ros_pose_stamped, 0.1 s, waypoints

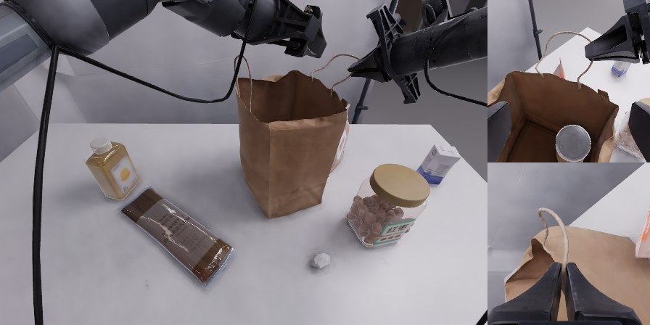R 459 -196 307, 72 46 -52, -20 -58 -79, 4. L 394 -58 375, 54 -66 -52, -76 -65 3, 89. Camera 10 0 479, 74 3 -67, 3 -100 -2
right_pose: {position: {x: 0.4587, y: -0.1965, z: 0.3066}, orientation: {x: -0.831, y: 0.263, z: -0.314, w: 0.377}}
right_gripper: {position: 0.0036}
left_pose: {position: {x: 0.3941, y: -0.0579, z: 0.3748}, orientation: {x: 0.793, y: -0.360, z: 0.441, w: 0.217}}
left_gripper: {position: 0.0886}

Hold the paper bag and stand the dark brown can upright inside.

right_pose: {position: {x: 0.4587, y: -0.1965, z: 0.3066}, orientation: {x: -0.830, y: 0.264, z: -0.309, w: 0.382}}
right_gripper: {position: 0.0404}
left_pose: {position: {x: 0.3880, y: -0.0130, z: 0.3999}, orientation: {x: 0.800, y: -0.332, z: 0.458, w: 0.201}}
left_gripper: {position: 0.0899}
